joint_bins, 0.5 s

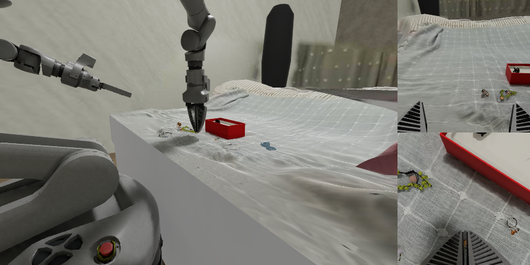R joints 40 -2 -113 -45 137 -66 -30, 553 0 39, 6 4 -100, 48 -88 0, 5. L joints 127 -3 -9 -162 -4 17 -5, 337 273 180, 92 2 -38, 1 -100 -4, 119. Camera 119 -655 221, 54 81 -24, 83 -56 0

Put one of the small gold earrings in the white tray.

142 126 131 134 105 128 151 7 128 128 128 128 128 128 128 253
